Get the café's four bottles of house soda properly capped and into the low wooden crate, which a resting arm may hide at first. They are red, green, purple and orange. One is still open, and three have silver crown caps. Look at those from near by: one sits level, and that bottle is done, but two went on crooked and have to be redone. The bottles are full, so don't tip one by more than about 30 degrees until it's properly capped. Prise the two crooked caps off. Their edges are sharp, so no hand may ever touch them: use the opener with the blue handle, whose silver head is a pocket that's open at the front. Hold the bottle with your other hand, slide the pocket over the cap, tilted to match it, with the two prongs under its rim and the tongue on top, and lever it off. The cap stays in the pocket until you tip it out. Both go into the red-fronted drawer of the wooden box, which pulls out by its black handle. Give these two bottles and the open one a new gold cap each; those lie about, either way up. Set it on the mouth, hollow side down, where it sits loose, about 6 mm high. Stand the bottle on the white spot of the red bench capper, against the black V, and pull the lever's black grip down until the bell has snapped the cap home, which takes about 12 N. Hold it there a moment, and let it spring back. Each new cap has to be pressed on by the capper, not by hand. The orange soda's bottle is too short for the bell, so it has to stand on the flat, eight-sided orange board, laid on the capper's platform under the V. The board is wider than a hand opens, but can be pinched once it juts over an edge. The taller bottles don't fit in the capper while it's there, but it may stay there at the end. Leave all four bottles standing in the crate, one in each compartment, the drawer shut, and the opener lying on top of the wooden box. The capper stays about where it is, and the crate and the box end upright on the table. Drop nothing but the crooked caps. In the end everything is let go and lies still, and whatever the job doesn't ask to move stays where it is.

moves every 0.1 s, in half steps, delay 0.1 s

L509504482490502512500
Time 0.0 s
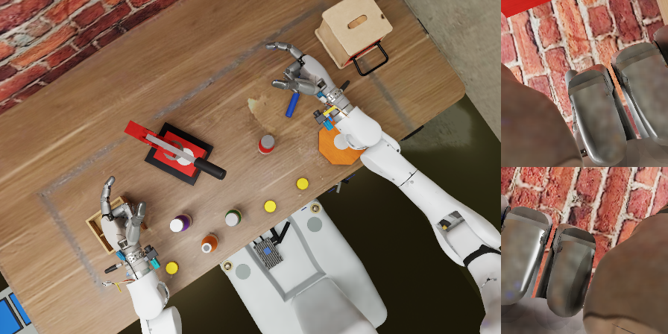C586 R515701322401492491512462408095e625692221 L433703248551483584425538554096e476694108

L521508464480502523500
L525506454475502527493
L529506455475504527493
L528506456475504527494
L528506456475504527500
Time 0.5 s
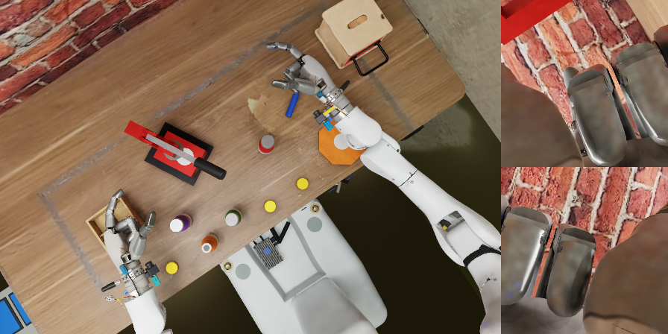C586 R515701322401492491512462408095e625692221 L437705239553509584418532549089e471685096

L528506456475504527500
L528504456475504527500
L528504456475504527494
L530504457474504529494
L529506459474504529495
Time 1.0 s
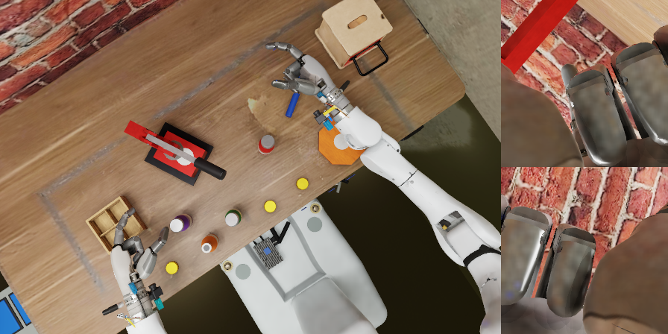C586 R515701322401492491512462408095e625692221 L443708229550540577413522545082e466670083

L529504459475506527500
L527504458475506527500
L527504458477504528500e513468468
L527502462478502526494e519484470
L524500466481502519494
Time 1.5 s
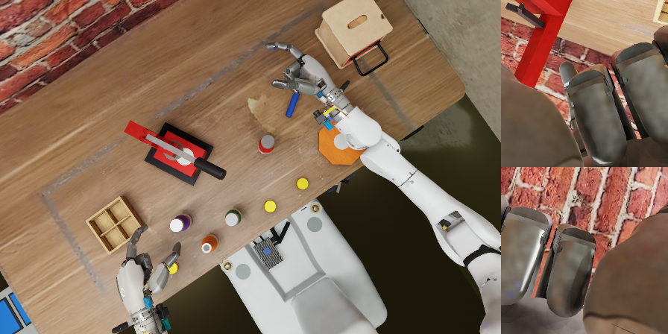C586 R515701322401492491512462408095e625692221 L449710218538567564411509544076e465657076

L519498474485502516500
L510498485492502509500
L512500489496502507500
L509502487494502510500e511504490
L511502486492502509500e511504490
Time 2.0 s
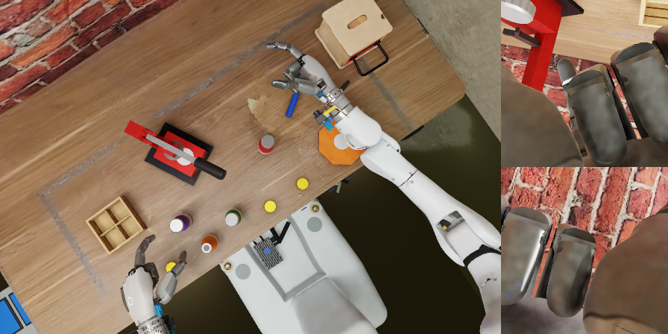C586 R515701322401492491512462408095e625692221 L453711213531577556411503545071e467654073

L510500488494500506500
L509500489493500507500
L509502487493500507500
L508500491494502506500
L506500494
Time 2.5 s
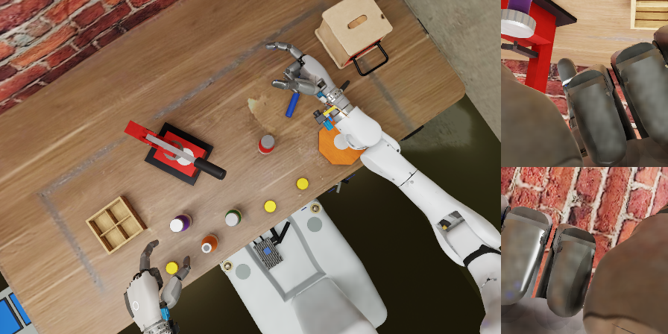C586 R515701322401492491512462408095e625692221 L455711210526582551411500545071e468653071

Le504506498
Le504508498
hold
hold
hold
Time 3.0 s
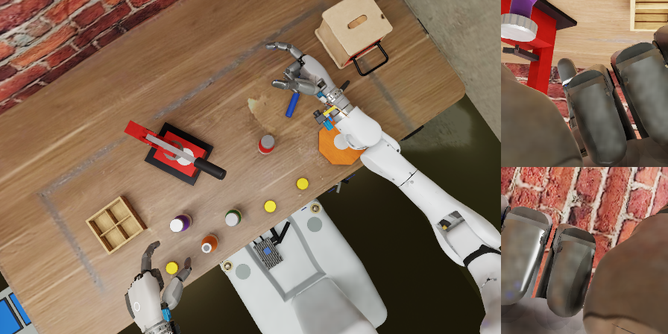C586 R515701322401492491512462408095e625692221 L455711209526583550411500545071e468654071

L494528506
L486558510
L487552506
L488554504e497526515
L485562509e500536519
L488554504
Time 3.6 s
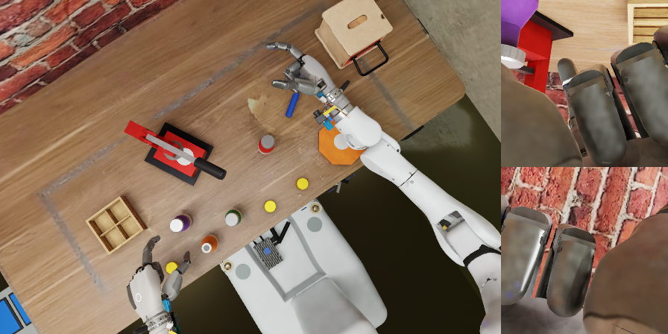C586 R515701322401492491512462408095e625692221 L453721212525583550411499546071e466657075

L491552511
L492556523
L502552530e502552530
L513536535e508554529
L519518541
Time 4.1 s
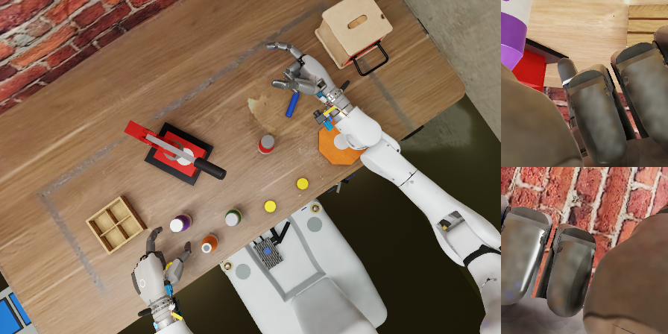C586 R515701322401492491512462408095e625692221 L452733216525583550411500546071e466666081

L517512537
L515508529
L509506513500500500460
L501502503500500500460
L497502498500500500460
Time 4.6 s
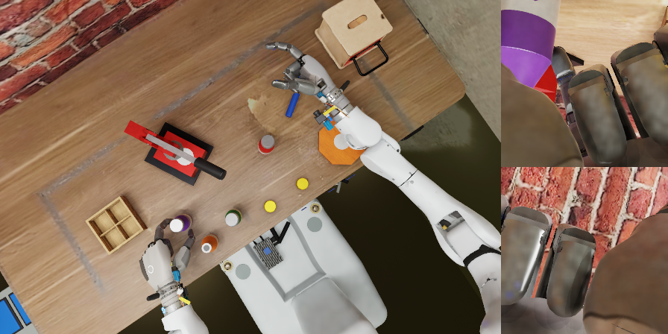C586 R515701322401492491512462408095e625692221 L455735223526583550411500546041e466673086

L497502498500500500466
L497502498500500500466
L497502498499498502466
L497478498
L498454499
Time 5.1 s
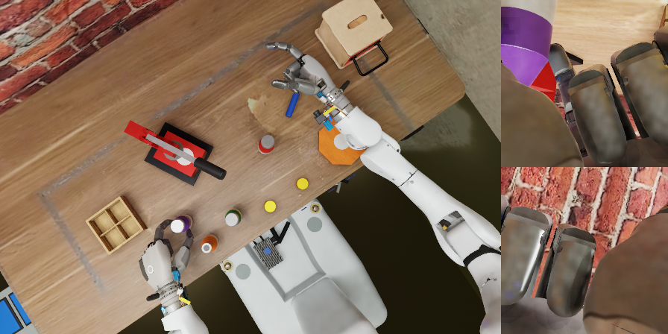C586 R515701322401492491512462408095e625692221 L455735223525583550411500545037e466673086

L499456502
L498476503
hold
hold
hold
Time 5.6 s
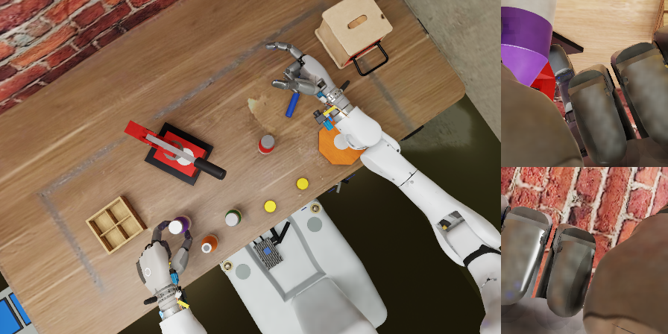C586 R515701322401492491512462408095e626691221 L455730223525583550411500545037e465671086

R524506499505496489492 L471488505500492500490
R550510496511492479492 L441478510500484500490
R558510499512492477500 L436470514502484501490
R556514498511492476493 L435470513502482501490
R558514495513490473493 L430472512502480501490
R554512497512492477500 L436474514502482501490
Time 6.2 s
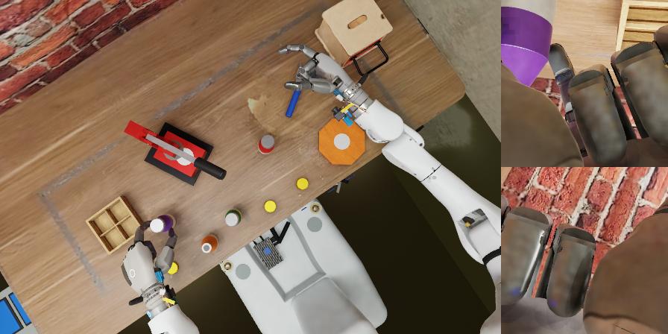C586 R526703321402509484512468406081e636686223 L443726224519583552406501534037e465673088

R555512500512492477493 L435476513502484501490
R556514494513492473493 L429478514502482501490
R553510499512494477500 L435480513502484501490
R553512496512492477493 L436486514502488501490
R556516494512490474492 L431494515500488500490
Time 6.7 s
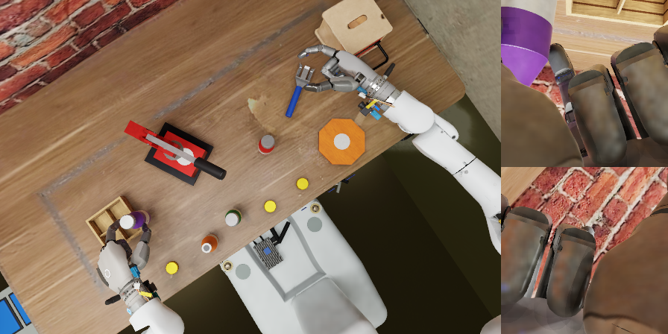C586 R538705320407530480513476404070e647677224 L428721227511583555402500520037e463676094

R553512499511492476500 L435496513500488500490
R558512499513490473493 L442498513500492500490
R567516496516488468493 L445506512
R551512502511494479500 L461504508
R552516500510494478492 L471502505502496501490
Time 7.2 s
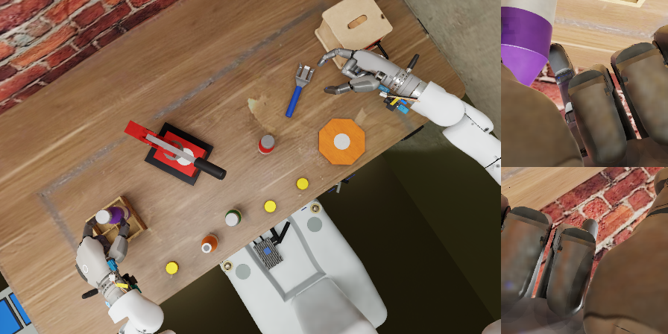C586 R552708320418552477517483403057e655666226 L414721230508583555401500514037e461676099

R563522498514490471492 L475502505
R553512503512492477500 L481502504
R552514505510492478491 L486500503
R561522501513490473490e510484495 L491500503
R551516506511494479500e508498491 L492500502
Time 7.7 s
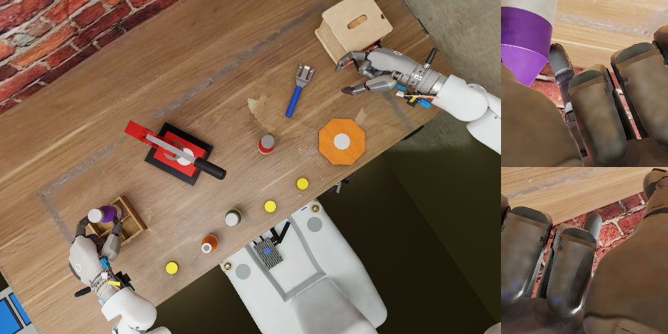C586 R564712319432570477522489403041e658658227 L410722231507583556401500513037e460677101

R550516508511494479500 L494498501
R561524508513490473500 L496498502
R552518512510492478500 L496498502
R550520515510494480500e496510500
R555528519513492475500e492518502
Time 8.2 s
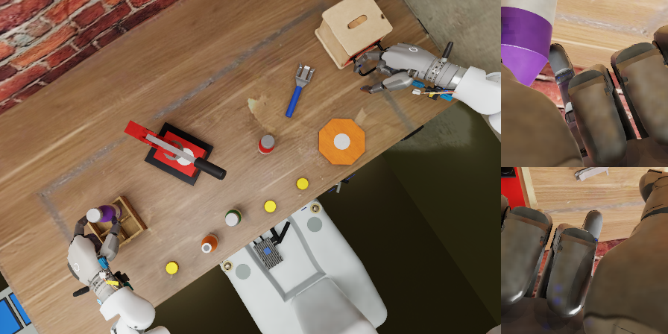C586 R577717321450584480527494404038e659655227 L409722231507583556401500513037e460677101

R550522523513494480500
R543520530512494482500
R545530534511492479500
R547532538511492479500e469518525
R525514528508496488500e478518516
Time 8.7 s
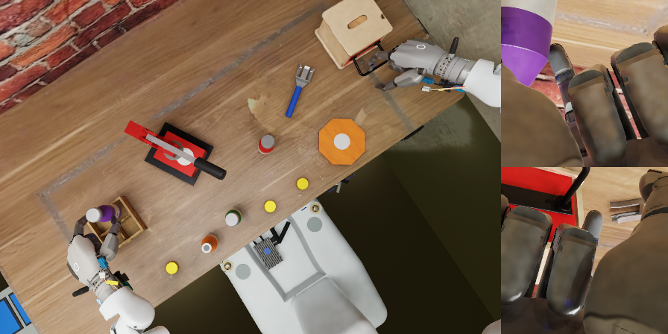C586 R590725326469594486533497406038e656657229 L409722231507583556401500513037e460677101

R515508524506498494500
R518512521505496492500
R522516521505498489500
R514510519505498492500
R512508515504498493500
